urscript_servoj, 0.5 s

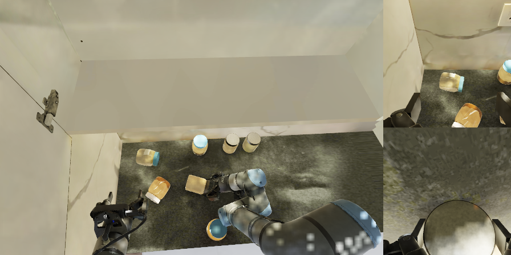R joints -73 -115 -133 -2 126 137, 468 -102 35, 9 65 -75, -93 33 18, 77. L joints -64 -35 -135 -45 69 14, 371 203 419, 84 1 -55, 1 -100 0, 87. Camera 194 27 1109, 51 -7 -86, -7 -100 3
servoj([-1.2704, -2.0107, -2.3134, -0.0329, 2.2065, 2.3835]) # right
rq_move(32) # right
servoj([-1.1093, -0.6195, -2.3643, -0.7826, 1.1998, 0.2420]) # left
rq_move(2) # left

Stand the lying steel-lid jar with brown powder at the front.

servoj([-1.2662, -1.8907, -2.2339, -0.3278, 2.2033, 1.9414]) # right
rq_move(90) # right
